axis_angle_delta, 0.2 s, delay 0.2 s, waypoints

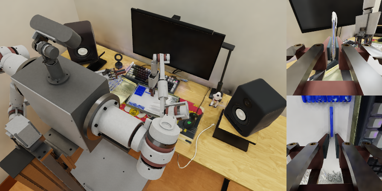R 541 -62 16, 0 -1 -100, 99 11 -1, 13. L 506 155 147, 81 -58 -3, -58 -81 -10, 8. Camera -233 -467 1081, 53 33 -78, 53 -85 0

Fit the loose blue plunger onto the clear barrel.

right position: 0.0 0.0 0.0; rotation: -0.47 -0.11 0.88 0.5; gripper: 0.1
left position: 0.0 0.0 0.0; rotation: 0.04 -0.23 0.97 0.1; gripper: 0.0
